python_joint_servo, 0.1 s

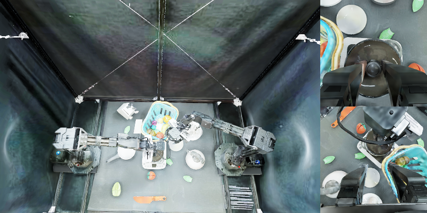R joints -28 -4 17 39 63 -85, 72 -71 221, -37 50 -78, 74 67 8, 42. L joints 3 5 20 0 35 -1, 23 16 126, 2 -47 -88, -100 -5 1, 24. Camera -211 11 1255, 43 -2 -90, 1 -100 2
right.servo_j([-0.483, -0.078, 0.294, 0.678, 1.103, -1.475])
right.gripper.move(0.042)
left.servo_j([0.055, 0.079, 0.345, 0.003, 0.618, -0.014])
left.gripper.move(0.024)

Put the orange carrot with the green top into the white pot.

left.servo_j([0.046, 0.081, 0.355, 0.005, 0.602, -0.024])
left.gripper.move(0.014)
